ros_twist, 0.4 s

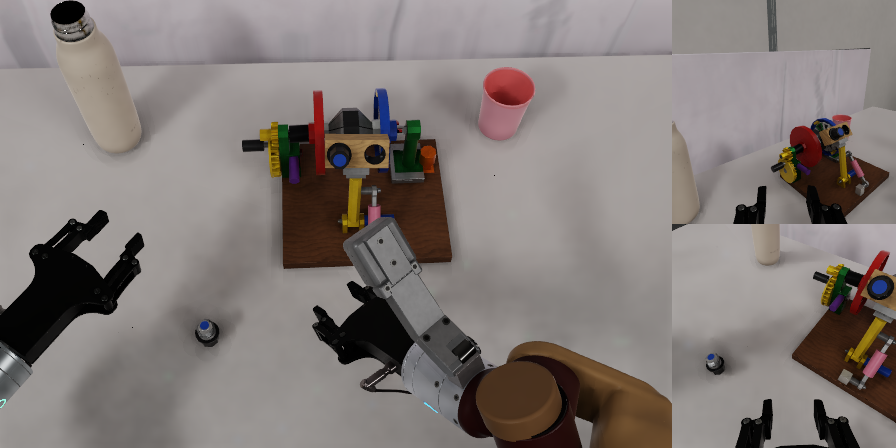R 476 19 102, 66 48 -57, 58 -81 -1, 36. L 525 228 182, 81 -58 -4, -58 -81 -8, 36. Camera 172 42 774, 51 -3 -86, -6 -100 0

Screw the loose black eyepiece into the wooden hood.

right_twist: {linear: {x: -0.011, y: 0.104, z: -0.042}, angular: {x: 0.08, y: -0.11, z: 0.11}}
right_gripper: {position: 0.037}
left_twist: {linear: {x: 0.022, y: 0.006, z: 0.034}, angular: {x: -0.17, y: -0.27, z: 0.14}}
left_gripper: {position: 0.037}
